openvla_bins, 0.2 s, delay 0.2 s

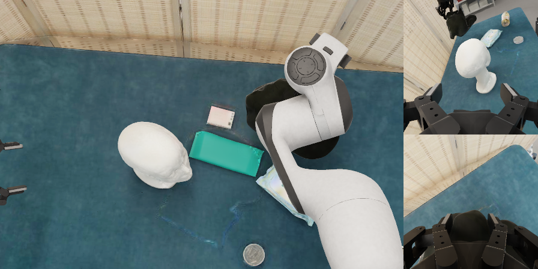R 272 -131 1155, 27 -3 96, 76 62 -19, 52. L -393 71 1035, 83 -11 55, 4 99 14, 85. Camera 1377, 0 -29 -96

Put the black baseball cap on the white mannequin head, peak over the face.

107 130 114 125 126 128 42 128 128 128 128 128 128 255
